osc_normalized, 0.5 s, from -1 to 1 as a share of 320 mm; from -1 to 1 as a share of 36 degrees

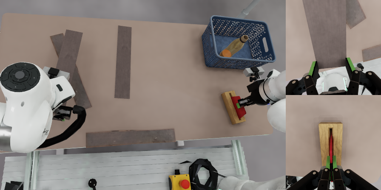R 370 -408 67, 0 -1 -100, 20 -98 1, 4. L 317 355 104, 0 0 -100, -16 -99 0, 64. Camera 146 208 857, 31 -21 -93, -5 -98 20

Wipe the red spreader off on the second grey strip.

[-0.005, 0.014, 0.116, 0.000, 0.000, 0.000, 1.00, 0.000, 0.000, 0.000, 0.000, 0.000, 0.000, 0.44]
